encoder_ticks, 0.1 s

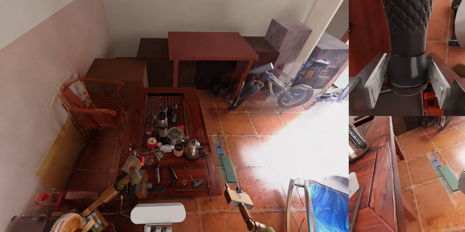R joints 106 -92 -57 -116 32 35 -2, 429 -470 102, 92 0 -39, -14 -94 -31, 84. L joints 12 87 -53 -86 -41 106 27, 434 113 57, -7 -21 -98, -100 4 7, 31. Camera -40 -24 1272, 70 -5 -71, -4 -100 3
3257,1005,1400,728,2414,2442,2029,84,2180,3040,1447,1073,1576,3257,2360,31

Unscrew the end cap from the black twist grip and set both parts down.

3260,1008,1402,728,2414,2445,2030,84,2145,3029,1420,1120,1514,3229,2465,0
